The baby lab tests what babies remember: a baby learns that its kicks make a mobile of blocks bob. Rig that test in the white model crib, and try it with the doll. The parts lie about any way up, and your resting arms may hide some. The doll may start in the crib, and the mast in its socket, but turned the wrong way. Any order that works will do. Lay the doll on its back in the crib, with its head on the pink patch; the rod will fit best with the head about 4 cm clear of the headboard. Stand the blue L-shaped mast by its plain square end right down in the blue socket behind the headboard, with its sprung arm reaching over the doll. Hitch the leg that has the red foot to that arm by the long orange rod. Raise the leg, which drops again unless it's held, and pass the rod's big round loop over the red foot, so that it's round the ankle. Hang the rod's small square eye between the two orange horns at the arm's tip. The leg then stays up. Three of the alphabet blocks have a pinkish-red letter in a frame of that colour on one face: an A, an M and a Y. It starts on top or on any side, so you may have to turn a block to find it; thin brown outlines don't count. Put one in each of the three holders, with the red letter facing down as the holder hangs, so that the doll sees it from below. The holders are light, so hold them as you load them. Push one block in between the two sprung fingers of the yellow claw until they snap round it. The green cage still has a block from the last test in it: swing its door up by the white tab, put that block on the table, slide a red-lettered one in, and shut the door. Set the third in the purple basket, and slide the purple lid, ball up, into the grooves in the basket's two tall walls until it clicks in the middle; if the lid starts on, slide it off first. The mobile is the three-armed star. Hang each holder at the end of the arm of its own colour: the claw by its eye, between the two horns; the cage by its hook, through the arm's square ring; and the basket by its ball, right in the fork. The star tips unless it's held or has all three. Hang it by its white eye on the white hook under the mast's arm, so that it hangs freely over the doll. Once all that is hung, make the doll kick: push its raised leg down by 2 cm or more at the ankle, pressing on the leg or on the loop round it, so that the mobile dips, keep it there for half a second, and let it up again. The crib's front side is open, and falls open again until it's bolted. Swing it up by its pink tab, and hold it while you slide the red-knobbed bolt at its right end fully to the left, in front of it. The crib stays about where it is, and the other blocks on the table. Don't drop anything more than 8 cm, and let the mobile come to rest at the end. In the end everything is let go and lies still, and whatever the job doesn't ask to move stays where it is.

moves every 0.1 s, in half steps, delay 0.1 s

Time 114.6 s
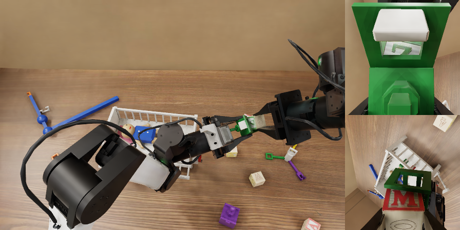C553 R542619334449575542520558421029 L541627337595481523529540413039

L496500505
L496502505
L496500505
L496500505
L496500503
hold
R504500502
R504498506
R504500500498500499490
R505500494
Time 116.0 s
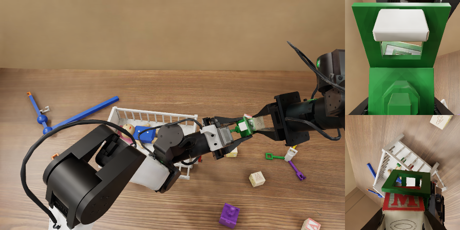C553 R542621334447575540519556420029 L541628337596482523529540413039

R510498485
R510496489
R506492501501498494490
R505490507500496491490
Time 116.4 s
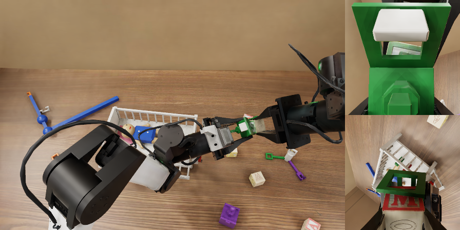C553 R542621333447575539520556420029 L541628336596482523528540413039

R505486513500496491490
R503490512494494488490
R503494512492494485490
R502496514491492482490
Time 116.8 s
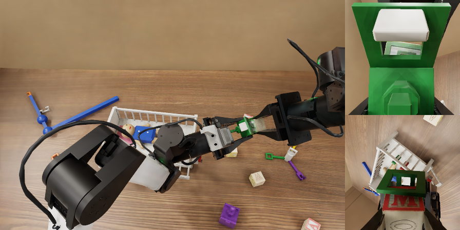C553 R542621333447578533522551417029 L541627336596482523529540413039

R502496514489494481490
R500500509490494484490
R501504503492496485490
R500504504496496489490
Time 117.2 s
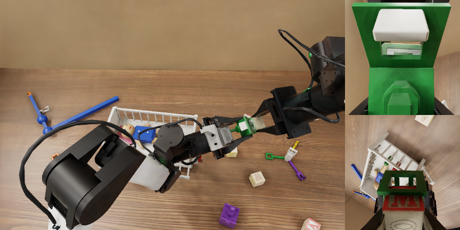C553 R542621334450583526527543414029 L541627336595482524529540413039

R497502510500498491490
R497502510500498491490
R497502505500498491490
R499500506502498492490
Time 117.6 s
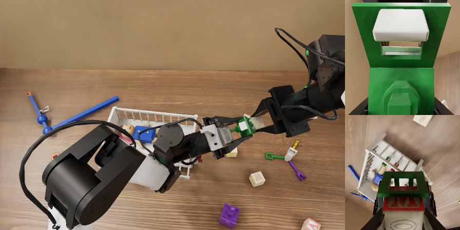C553 R542621334450583524528542413029 L541627337595482524529540413039

R500500504501500494490
R500498504501500494490
R500498504501500494490
R500498504
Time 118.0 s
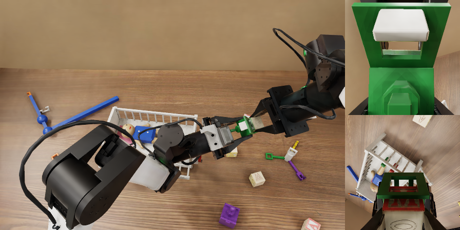C553 R541621334451584524528541413029 L541627337595482524529540413039

R501496503
R502496501
R502496501
hold
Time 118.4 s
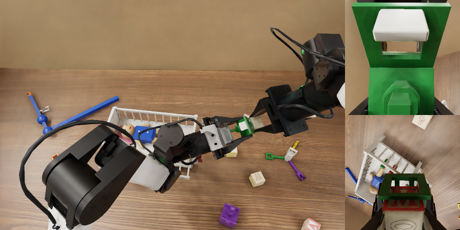C553 R541621335453585524529541413029 L541627337595482524529540413039

hold
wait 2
R502498501503500499514
R502498501503500499506
hold
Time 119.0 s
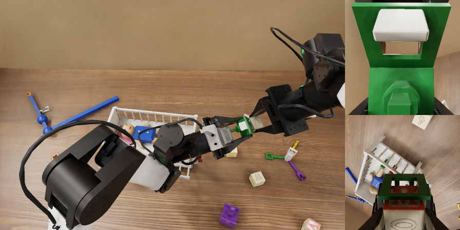C553 R542622335454585524529540413038 L541627337595482524529540413039

hold
R497496501
hold
hold
